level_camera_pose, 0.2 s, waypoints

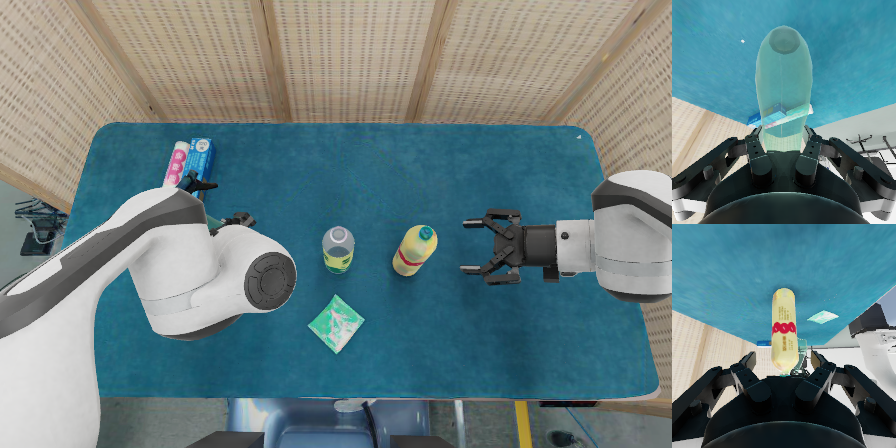R 256 704 225, -85 51 16, -18 0 -98, 85. L -235 679 236, -49 76 43, -66 -1 -75, 59. Camera 890, 0 93 36, 100 0 0
R564676306415551516482500402085 L441670309451576543434499425059

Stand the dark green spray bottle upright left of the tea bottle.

R564676306415551515482500402085 L448668312442561555431500427019
